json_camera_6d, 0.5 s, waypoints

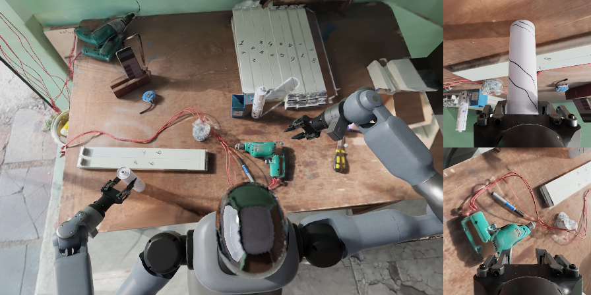R 257 -50 1034, -50 22 84, -74 -60 -28, 39. L -363 117 1088, 41 -59 69, -89 -42 18, 48. Camera 1201, -1 -37 -93
{"right": {"position": [0.257, -0.050, 1.034], "rotation": [-0.443, 0.765, -0.468, -0.744, -0.605, -0.284], "gripper": 0.039}, "left": {"position": [-0.363, 0.117, 1.088], "rotation": [-0.183, 0.689, 0.701, -0.892, -0.416, 0.176], "gripper": 0.048}}

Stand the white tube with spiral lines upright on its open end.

{"right": {"position": [0.257, -0.050, 1.034], "rotation": [-0.443, 0.765, -0.468, -0.743, -0.605, -0.285], "gripper": 0.040}, "left": {"position": [-0.364, 0.116, 1.089], "rotation": [-0.182, 0.689, 0.702, -0.894, -0.414, 0.174], "gripper": 0.085}}
